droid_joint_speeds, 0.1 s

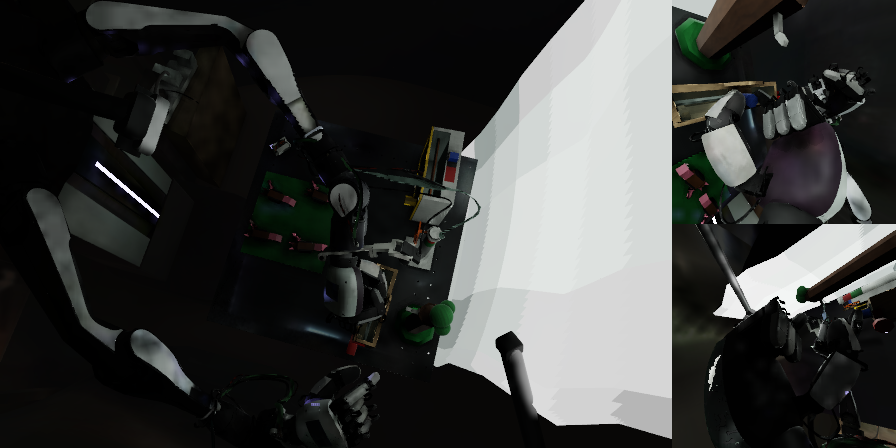R joints -59 -82 130 15 92 2, 578 -273 193, 32 92 -20, -57 2 -82, 35, tips 19 102 73, 20 41 79, 16 74 8, 35 72 0, 52 73 -14. L joints 5 -106 109 121 -38 11, 573 -136 150, 33 0 -94, -4 -100 -1, 18, tips 33 -90 67, 30 -44 68, 21 -72 12, 36 -69 -3, 50 -67 -14. Camera 531 -268 1162, -7 25 -97, 97 26 0

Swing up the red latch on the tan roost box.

[0.00, 0.00, 0.00, 0.00, 0.00, 0.00, 0.66, 0.000, 0.000, 0.000, 0.000, 0.000, 0.000, 0.000, 0.000, 0.000, 0.000, 0.000, 0.000, 0.000, 0.000, 0.000, -0.14, 0.02, -0.04, 0.16, -0.03, -0.19, 1.00, 0.000, 0.000, 0.000, 0.000, 0.000, 0.000, 0.000, 0.000, 0.000, 0.000, 0.000, 0.000, 0.000, 0.000, 0.000]
